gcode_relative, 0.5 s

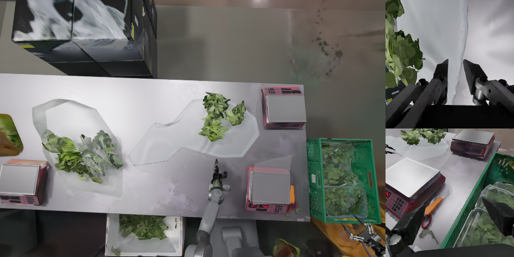R 300 -575 306, 73 39 -56, 48 -88 3, 88. L 700 148 60, 73 -16 -66, -65 13 -75, 23. Camera 780 316 1458, 13 -1 -99, -9 -100 0

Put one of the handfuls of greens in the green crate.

T2 G91 G1 X19.4 Y51.2 Z-1.8 A0.0 B-0.8 C-3.2 S23.7
